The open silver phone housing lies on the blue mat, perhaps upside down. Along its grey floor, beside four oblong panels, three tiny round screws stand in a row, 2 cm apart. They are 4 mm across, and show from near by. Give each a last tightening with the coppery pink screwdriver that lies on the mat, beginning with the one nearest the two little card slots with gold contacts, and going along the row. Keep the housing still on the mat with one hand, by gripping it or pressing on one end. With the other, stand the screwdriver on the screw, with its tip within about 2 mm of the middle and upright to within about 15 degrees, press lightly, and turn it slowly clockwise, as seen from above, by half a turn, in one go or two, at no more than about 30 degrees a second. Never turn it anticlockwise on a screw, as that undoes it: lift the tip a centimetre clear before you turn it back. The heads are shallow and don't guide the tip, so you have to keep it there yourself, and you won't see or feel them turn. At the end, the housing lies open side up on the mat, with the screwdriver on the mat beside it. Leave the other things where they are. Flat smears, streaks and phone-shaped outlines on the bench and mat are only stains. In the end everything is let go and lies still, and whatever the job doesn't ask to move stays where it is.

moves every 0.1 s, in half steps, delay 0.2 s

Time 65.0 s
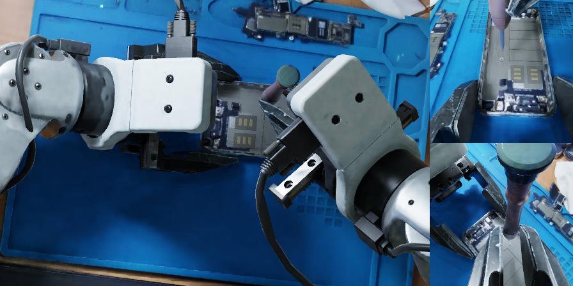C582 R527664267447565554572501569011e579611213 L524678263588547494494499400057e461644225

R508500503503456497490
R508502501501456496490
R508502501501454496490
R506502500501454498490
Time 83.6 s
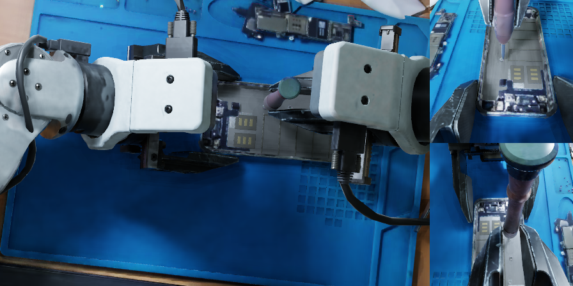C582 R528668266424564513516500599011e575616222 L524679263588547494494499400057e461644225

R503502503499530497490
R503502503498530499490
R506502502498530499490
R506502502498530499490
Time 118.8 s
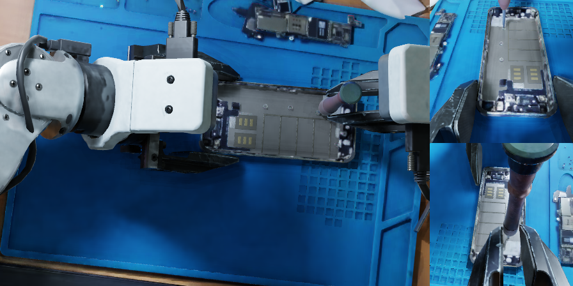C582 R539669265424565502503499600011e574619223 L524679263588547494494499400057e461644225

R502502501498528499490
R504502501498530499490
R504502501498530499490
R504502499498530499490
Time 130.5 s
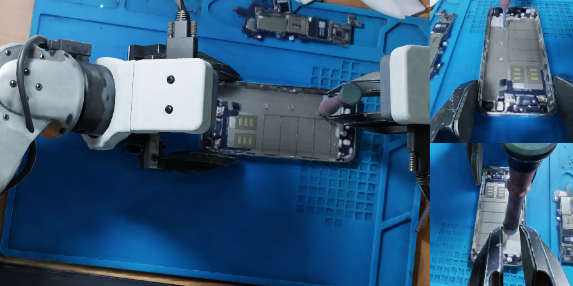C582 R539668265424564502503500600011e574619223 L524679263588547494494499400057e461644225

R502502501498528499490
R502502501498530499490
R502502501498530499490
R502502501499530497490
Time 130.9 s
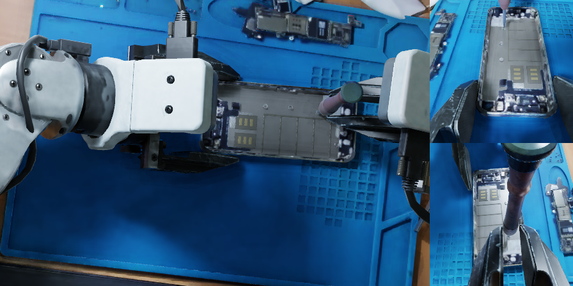C582 R539668265425564516521500598011e576617217 L524679263588547494494499400057e461644225

R502502501499528497490
R504502501498528499490
R504502501498528499490
R504502501498530499490
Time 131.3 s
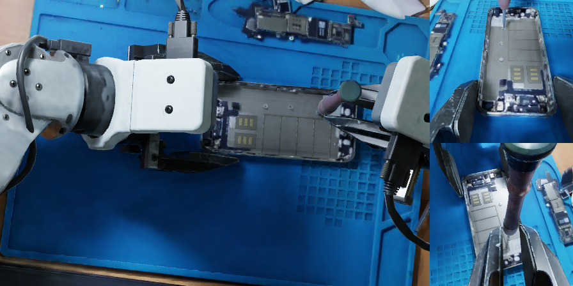C582 R539668265428564527536500593011e578615213 L524679263588547494494499400057e461644225

R504502499499530497490
R504502499499530497490
R504502499499528497490
R504502499498528499490
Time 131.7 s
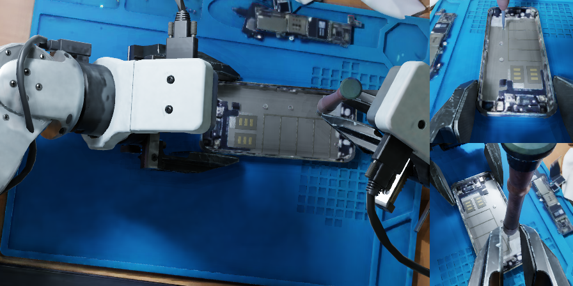C582 R539669265435564541553500585011e579614209 L524679263588547494494499400057e461644225

R504502499498528499490
R505502497499528497490
R505502497499528497490e496508475
R505502497499530497490e496510475
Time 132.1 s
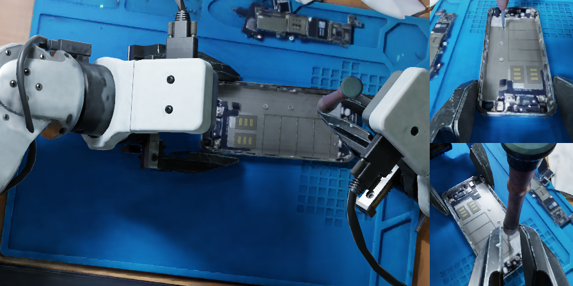C582 R539669265443564551566500575011e579614206 L524679263588547494494499400057e461644225

R504502499499530497490
R503502499499528497490
R503502497498528499490
R503502497498528499490
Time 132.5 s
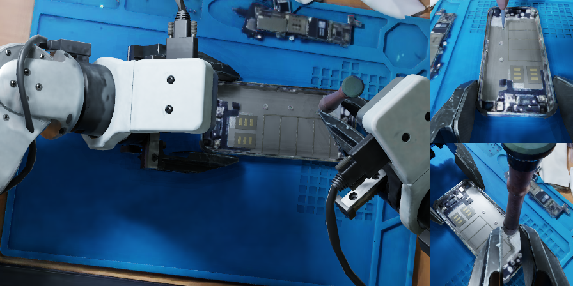C582 R539668265452564559577499564011e579615203 L524679263588547494494499400057e461644225

R501502496498528499490
R501502496498528499490
R502502494498528499490
R500502494498528499490
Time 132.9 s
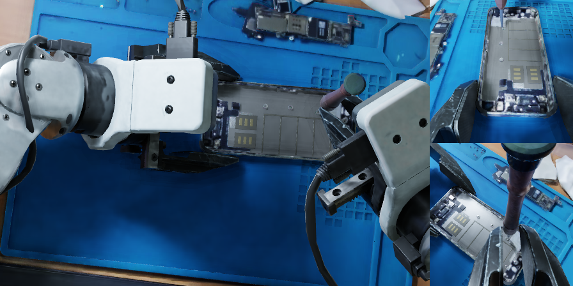C582 R539669266462564567587499550011e577617200 L524679263588547494494499400057e461644225

R500502494498526499490
R500502494498526499490
R500502494498526499490
R498502493498526499490
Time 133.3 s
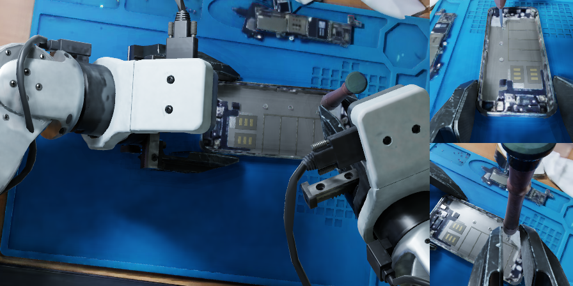C582 R540668266476564573595499532011e575620198 L524679263588547494494499400057e461644225

R498502493498526499490e476530483
R496502492497526501490e472532484
R498502493498526499490
R500502494499526497490
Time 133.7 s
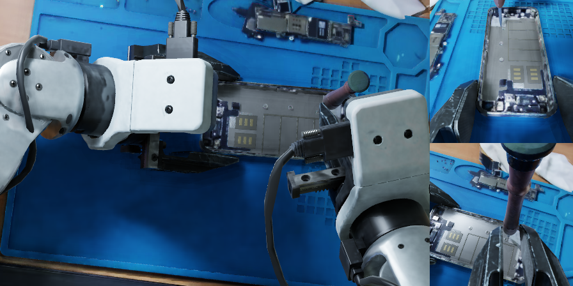C582 R540668266488564576599499517011e572624197 L524679263588547494494499400057e461644225

R498502493498526499490
R496502492498526499490
R496502492498526499490
R496502492498526499490
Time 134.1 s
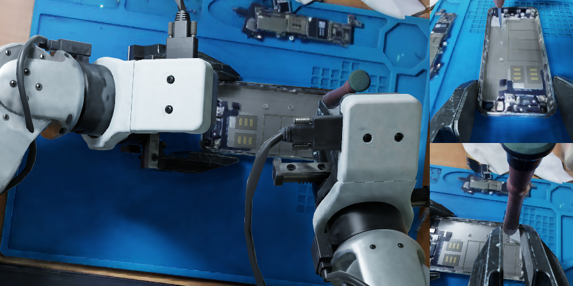C582 R540668266502564577600499498011e566630195 L524679263588547494494499400057e461644225

R494502492498524499490
R494502492498514499490
R494502492
R494502492
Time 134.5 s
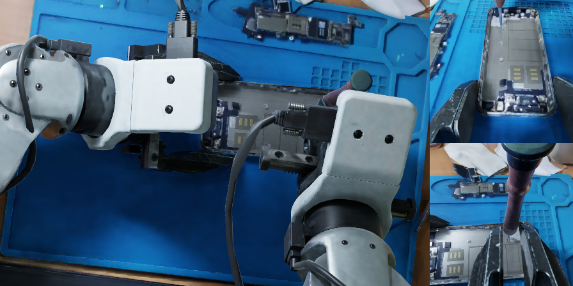C582 R540668266513564575599499484011e562634195 L524679263588547494494499400057e461644225

R494502494
R496500494
R497500497
hold
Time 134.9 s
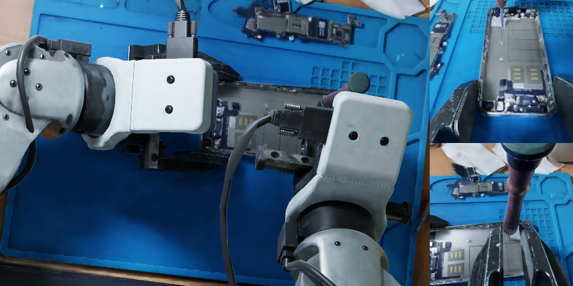C582 R540668266514564575598498483011e561635195 L524679263588547494494499400057e461644225

hold
hold
R499492502
R501484504
R503474505
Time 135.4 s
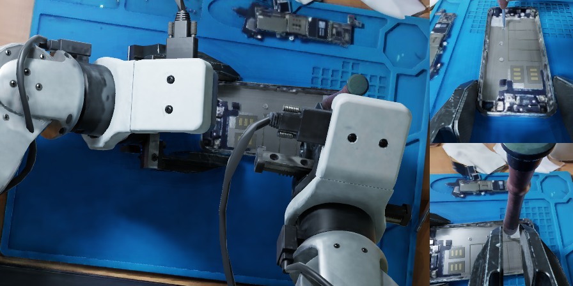C582 R539669265514565575599498483011e561634195 L524679263588547494494499400057e461644225

R503464510
R503456510
R503454510
R499468515504488493490 L500500500500500500514
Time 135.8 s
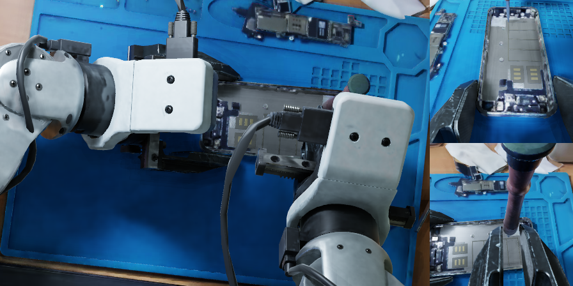C582 R539665265514566574599498484011e562634197 L524679263588547494494499400057e461644225

R494484517503476484490 L500500500500500500509
R492496518501466477490 L497492501500500500506
R486502516499464477490 L492484506
R490502518500466475490 L471466505500498500514
